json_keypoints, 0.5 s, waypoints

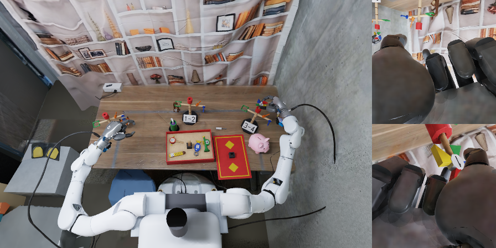R 616 -487 312, 37 60 -71, -83 55 3, 34, tips -38 -143 234, -37 -186 234, -9 -140 134, 11 -142 126, 27 -153 114. L 449 300 327, 26 -77 -59, 92 2 39, 36, tips -41 147 228, -41 192 229, -13 148 138, 9 151 137, 24 157 120. Camera -110 -33 1416, 47 2 -88, 0 -100 -2
{"right": {"points": [570.9, -558.4, 397.6, 638.2, -501.7, 311.7, 593.1, -471.7, 313.2], "thumb": [-38.4, -142.9, 233.9], "index": [-37.4, -186.4, 234.1], "middle": [-8.7, -140.2, 134.4], "ring": [11.1, -142.2, 126.1], "little": [27.2, -152.6, 113.7]}, "left": {"points": [418.4, 392.2, 397.4, 475.3, 300.5, 338.0, 423.6, 299.6, 316.3], "thumb": [-41.1, 146.8, 228.0], "index": [-41.4, 192.3, 229.1], "middle": [-13.1, 148.5, 138.4], "ring": [9.0, 150.5, 137.2], "little": [24.0, 157.3, 119.5]}}

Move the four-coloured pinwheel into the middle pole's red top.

{"right": {"points": [573.8, -556.9, 401.9, 626.9, -490.3, 316.7, 610.2, -479.3, 317.3], "thumb": [-32.5, -154.2, 230.0], "index": [-32.9, -171.7, 229.5]}, "left": {"points": [418.6, 392.2, 397.4, 475.2, 300.3, 337.9, 423.5, 299.6, 316.2], "index": [-41.4, 192.4, 229.1]}}
